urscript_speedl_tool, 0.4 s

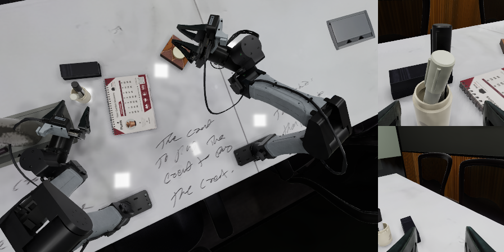R 93 521 283, -95 -4 31, 30 5 95, 43. L -209 686 100, 24 11 96, 97 -3 -24, 71. Camera 775, 22 97 7, 97 -22 0

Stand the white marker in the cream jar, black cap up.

speedl(in_tool([0.000, 0.000, 0.000, 0.00, 0.00, 0.00]), a=5) # right
rq_move(142) # right
speedl(in_tool([0.031, 0.062, -0.042, -0.01, 0.00, -0.01]), a=5) # left
rq_move(68) # left
